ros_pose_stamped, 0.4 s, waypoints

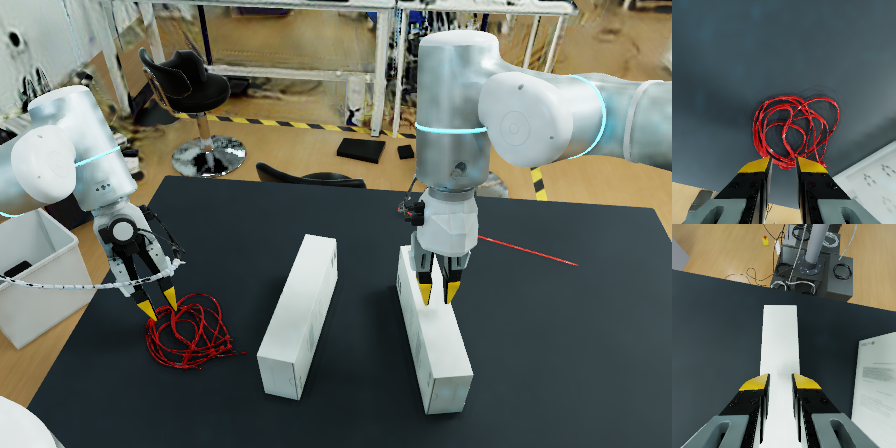R 714 -62 145, -35 -8 -93, -22 97 0, 25. L 687 409 67, -33 -37 -87, 63 -77 9, 26. Camera 164 22 792, 73 11 -67, 14 -99 0
right_pose: {position: {x: 0.7145, y: -0.0621, z: 0.1449}, orientation: {x: 0.111, y: -0.977, z: 0.022, w: 0.179}}
right_gripper: {position: 0.0252}
left_pose: {position: {x: 0.6870, y: 0.4086, z: 0.0674}, orientation: {x: 0.915, y: 0.313, z: -0.222, w: 0.126}}
left_gripper: {position: 0.0261}

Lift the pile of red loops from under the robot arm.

right_gripper: {position: 0.0248}
left_pose: {position: {x: 0.6762, y: 0.4335, z: 0.0609}, orientation: {x: 0.911, y: 0.332, z: -0.228, w: 0.085}}
left_gripper: {position: 0.0252}
